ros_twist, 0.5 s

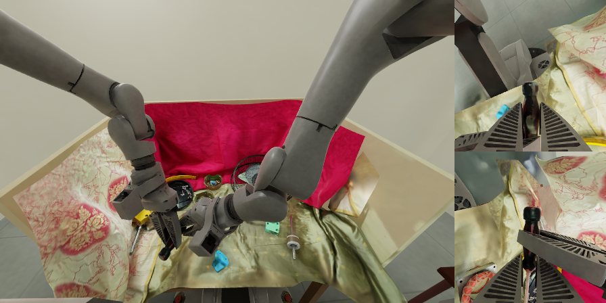R 189 163 131, 25 66 -71, 25 66 71, 23. L 149 185 129, -30 -21 -93, 34 89 -31, 30. Base. Camera -118 25 614, 84 0 -54, -1 -100 0

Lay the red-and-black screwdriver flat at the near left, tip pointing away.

right_twist: {linear: {x: -0.001, y: 0.000, z: 0.000}, angular: {x: 0.00, y: 0.00, z: 0.00}}
right_gripper: {position: 0.048}
left_twist: {linear: {x: -0.001, y: -0.002, z: 0.001}, angular: {x: 0.00, y: 0.00, z: 0.00}}
left_gripper: {position: 0.020}
cmd_vel: {linear: {x: 0.000, y: 0.000}, angular: {z: 0.000}}
